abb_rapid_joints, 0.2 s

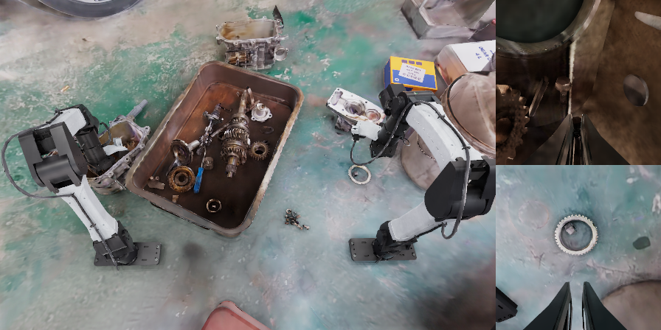R joints 3 91 77 -77 0 -60, 272 -388 151, -1 0 -100, 89 -46 -1, 13. L joints 20 116 80 -78 -5 55, 251 507 49, -41 -5 -91, -52 -80 28, 10. Camera -170 23 928, 47 0 -88, -2 -100 0
T_ROB_R: MoveAbsJ [2.6,90.5,77.3,-77.3,0.1,-60.0], vmax, fine, tool0;
T_ROB_R: g_MoveTo 12.5;
T_ROB_L: MoveAbsJ [19.9,116.1,80.4,-78.1,-5.0,54.7], vmax, fine, tool0;
T_ROB_L: g_MoveTo 9.5;

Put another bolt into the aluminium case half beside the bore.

T_ROB_R: g_MoveTo 11.2;
T_ROB_L: MoveAbsJ [20.4,115.7,80.5,-76.5,-4.5,55.4], vmax, fine, tool0;
T_ROB_L: g_MoveTo 0.0;
